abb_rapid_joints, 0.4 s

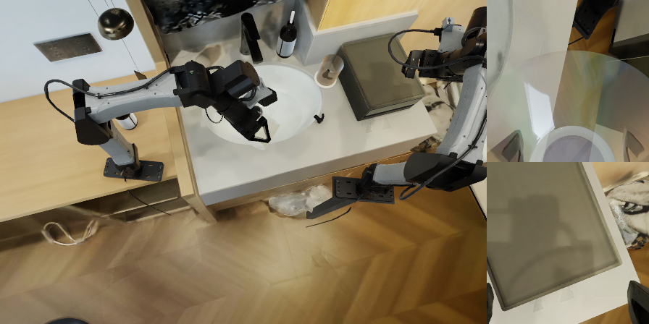R joints -13 77 99 -84 -6 -11, 275 -447 321, 48 0 -88, -1 -100 0, 98. L joints -72 94 95 -55 21 -34, 70 -16 274, -17 -64 -75, -65 -50 57, 68. Camera -237 13 980, 30 1 -95, 8 -100 2
T_ROB_R: MoveAbsJ [-12.8,77.2,99.1,-84.1,-5.6,-11.0], vmax, fine, tool0;
T_ROB_R: g_MoveTo 98.1;
T_ROB_L: MoveAbsJ [-71.9,93.8,95.2,-55.1,21.2,-34.1], vmax, fine, tool0;
T_ROB_L: g_MoveTo 68.4;

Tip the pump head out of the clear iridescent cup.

T_ROB_R: g_MoveTo 98.2;
T_ROB_L: MoveAbsJ [-71.0,58.3,70.9,-56.3,18.6,-12.6], vmax, fine, tool0;
T_ROB_L: g_MoveTo 27.7;
